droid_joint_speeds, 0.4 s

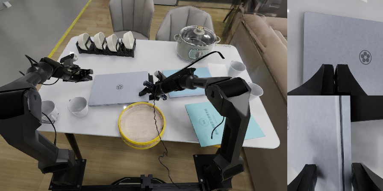R joints 20 115 -68 69 37 -24, 356 -4 45, 14 71 -69, 1 -69 -72, 37. L joints 13 97 -64 -44 48 33, 384 281 133, 52 -36 -78, -3 -91 41, 0. Camera -134 1 695, 60 0 -80, 3 -100 2

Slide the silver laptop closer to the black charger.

[0.04, 0.01, -0.06, -0.05, -0.02, 0.10, 0.67, 0.00, 0.00, 0.00, 0.00, 0.00, 0.00, 1.00]
